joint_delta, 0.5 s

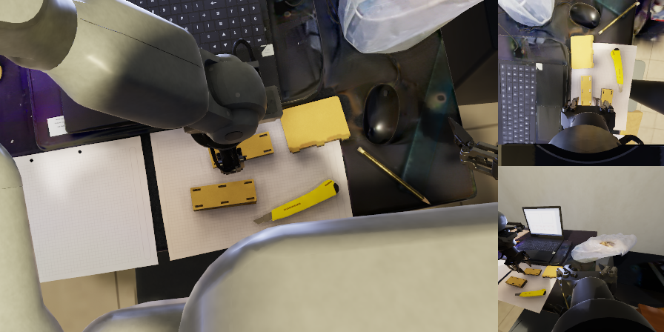R joints 44 -62 -107 138 42 -20 -18, 294 -328 191, 78 24 -59, 27 -96 -3, 89. L joints 140 87 -65 -105 -105 37 -12, 306 26 33, 0 0 -100, -99 -14 0, 50. Camera 103 13 1071, 16 -2 -99, -11 -99 0

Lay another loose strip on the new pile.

L508508509510496490499501
